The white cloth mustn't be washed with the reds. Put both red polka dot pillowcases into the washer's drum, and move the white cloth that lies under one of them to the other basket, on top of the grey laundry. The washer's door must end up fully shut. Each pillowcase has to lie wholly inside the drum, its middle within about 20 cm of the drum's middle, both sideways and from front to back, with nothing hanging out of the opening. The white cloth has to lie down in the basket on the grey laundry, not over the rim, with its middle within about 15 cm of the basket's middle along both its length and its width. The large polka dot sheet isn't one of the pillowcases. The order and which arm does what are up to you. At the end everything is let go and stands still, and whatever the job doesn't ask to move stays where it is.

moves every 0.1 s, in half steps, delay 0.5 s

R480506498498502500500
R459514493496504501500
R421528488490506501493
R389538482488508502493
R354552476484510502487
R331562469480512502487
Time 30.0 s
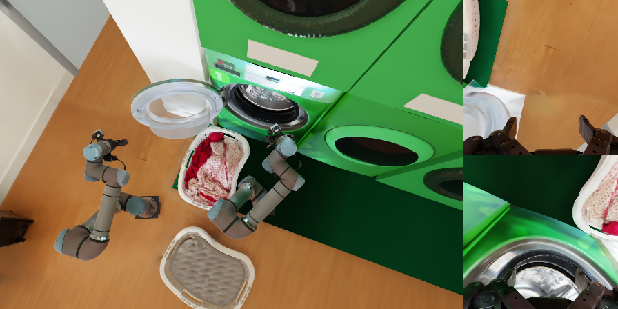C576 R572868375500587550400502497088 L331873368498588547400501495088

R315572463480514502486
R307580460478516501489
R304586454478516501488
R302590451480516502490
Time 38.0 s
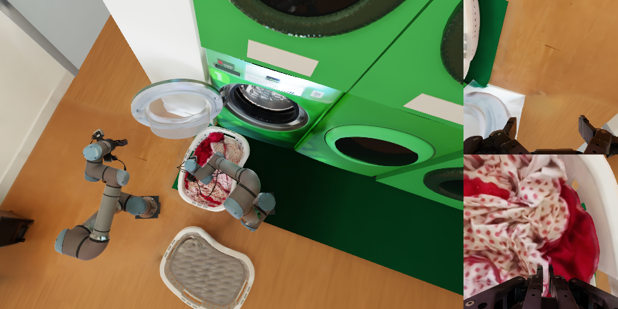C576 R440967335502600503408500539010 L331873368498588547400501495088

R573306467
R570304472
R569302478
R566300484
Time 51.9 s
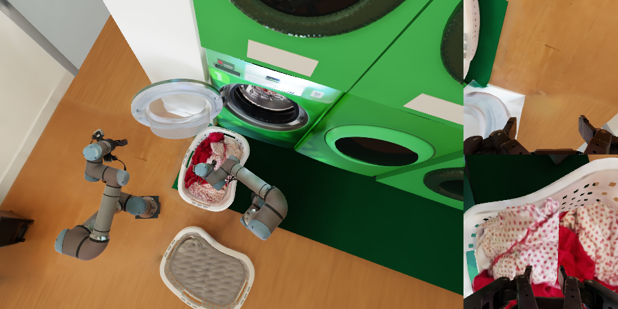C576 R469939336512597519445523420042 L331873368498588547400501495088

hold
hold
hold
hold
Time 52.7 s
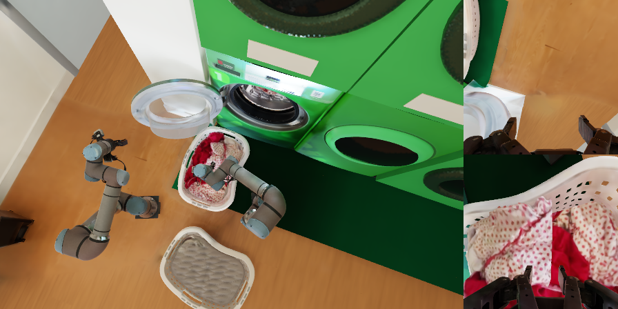C576 R467942334512598517445521420042 L331873368498588547400501495088

R511594511
R512622514
R514644516
R514646516
R514644514
R513622512
R511602507
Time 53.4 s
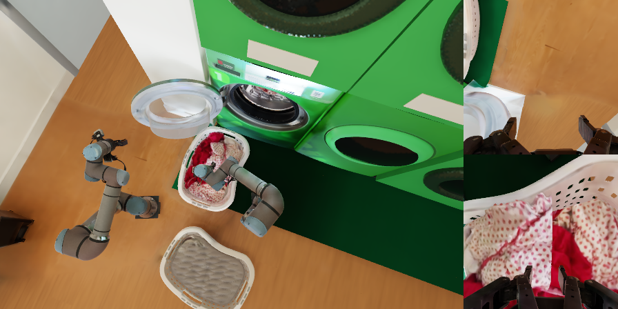C576 R467948335512598518445521419042 L331873368498588547400501495088

R507580505
R506564503500502500500
R504544502500502500460
R504528500500502500460
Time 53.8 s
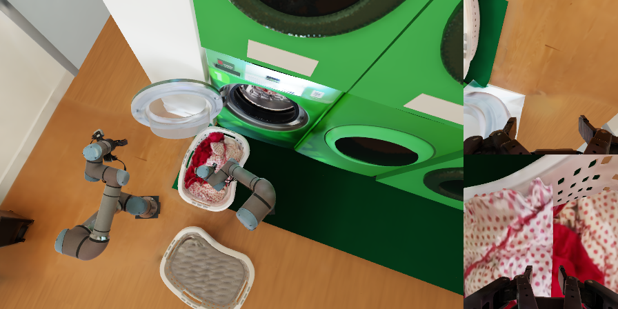C576 R469965336512598518445521420042 L331873368498588547400501495088

R504516500500502500460
R504510500
R504506499498500500469
R504504499498500500483
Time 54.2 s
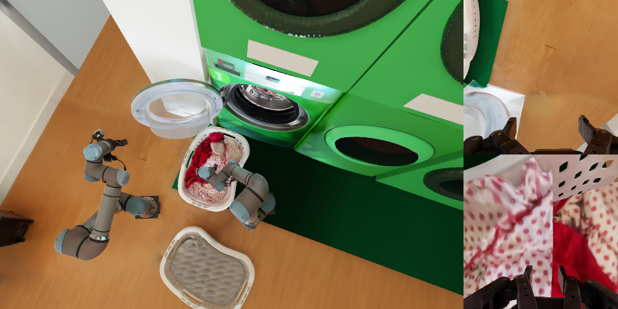C576 R469976337512598518444521420042 L331873368498588547400501495088

R504504499498500500492
R502502498498500500492
R502502498500500500492
hold
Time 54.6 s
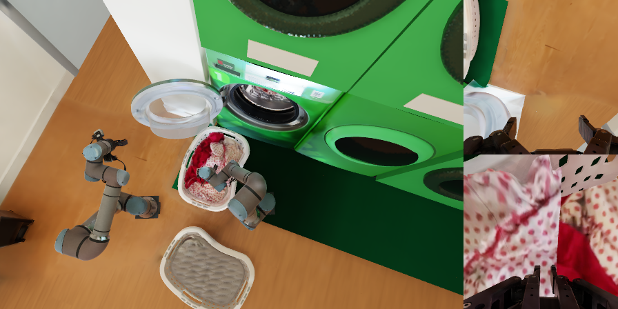C576 R469978338511598518444521420013 L331873368498588547400501495088

hold
hold
hold
hold
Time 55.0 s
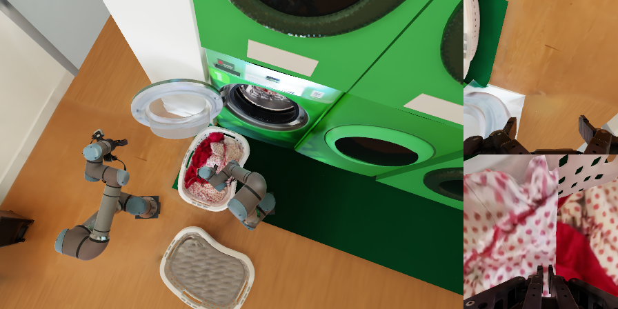C576 R470978337511598517444521420009 L331873368498588547400501495088

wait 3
R500476502
R501454504
R501416504
R499384508
R499354508502498500492
R499332506502496500492
R500310504502494500492
R500294502502490500492
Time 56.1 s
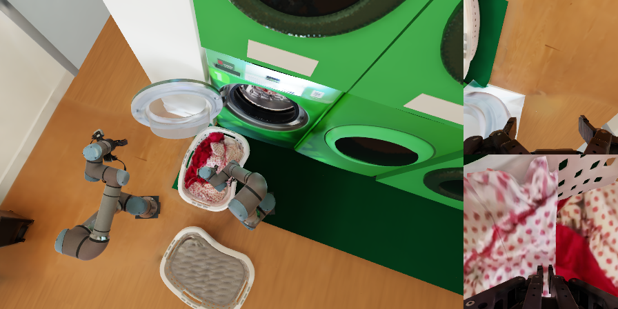C576 R470977337512598517444521420009 L331873368498588547400501495088

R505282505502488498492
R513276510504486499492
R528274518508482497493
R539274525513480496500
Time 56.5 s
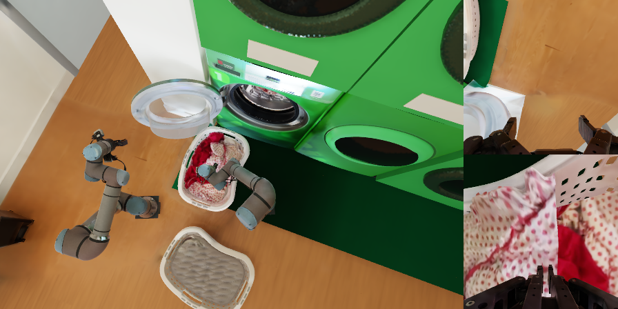C576 R470962338512598517445521419009 L331873368498588547400501495088

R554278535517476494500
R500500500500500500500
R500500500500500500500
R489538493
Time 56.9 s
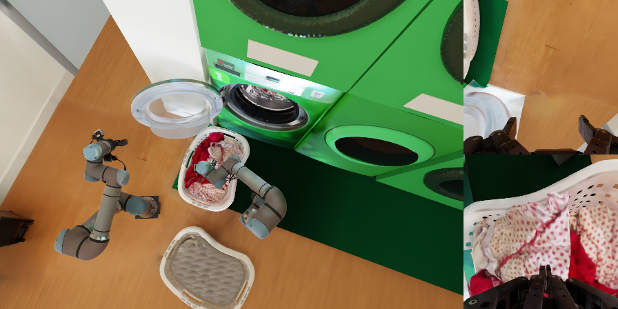C576 R471937338512598518449521417002 L331873368498588547400501495088

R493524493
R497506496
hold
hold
